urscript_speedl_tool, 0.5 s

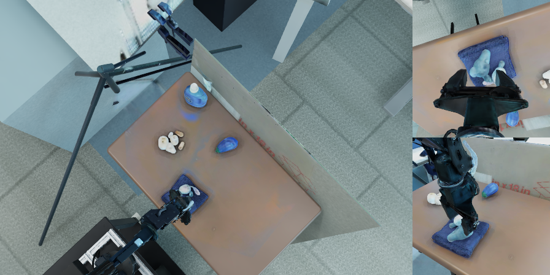R -70 1118 11, 11 99 10, -45 -4 89, 48. Camera 1185, 0 98 18, 100 0 0

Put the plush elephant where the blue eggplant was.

speedl(in_tool([0.000, -0.002, 0.051, 0.05, 0.17, -0.01]), a=5)
rq_move(28)
